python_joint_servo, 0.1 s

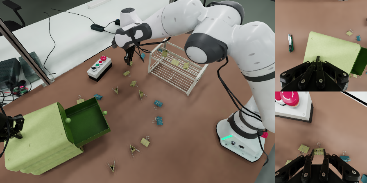R joints 18 50 -20 -81 20 128 -35, 727 -481 46, 1 2 -100, 46 -89 -1, 39. L joints -16 24 -18 -92 7 116 -34, 582 196 234, 0 -1 -100, -1 -100 1, 0. Camera 153 3 780, 40 -39 -83, -70 -72 0
right.servo_j([0.307, 0.866, -0.345, -1.418, 0.347, 2.237, -0.610])
right.gripper.move(0.039)
left.servo_j([-0.282, 0.426, -0.311, -1.612, 0.123, 2.019, -0.590])
left.gripper.move(0.000)

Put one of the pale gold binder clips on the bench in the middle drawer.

right.servo_j([0.395, 0.694, -0.334, -1.636, 0.353, 2.333, -0.599])
right.gripper.move(0.000)
left.servo_j([-0.282, 0.437, -0.310, -1.621, 0.124, 2.034, -0.590])
